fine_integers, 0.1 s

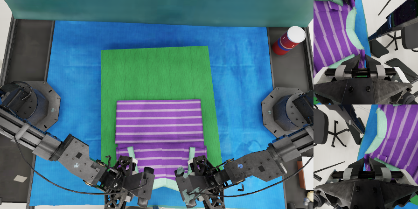R -257 -97 98, -33 33 -88, 93 29 -24, 12. L -259 83 102, -30 -39 -87, -95 20 24, 12. Camera -157 33 816, 23 -2 -97, 2 -100 2
-25671,-9651,9766,-16251,-20984,-846,1152,-25931,8336,10206,17184,-19929,1465,1166

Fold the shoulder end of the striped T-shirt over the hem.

-25380,-9679,9552,-16340,-21078,-859,0,-25728,8619,9599,17355,-20072,1396,0
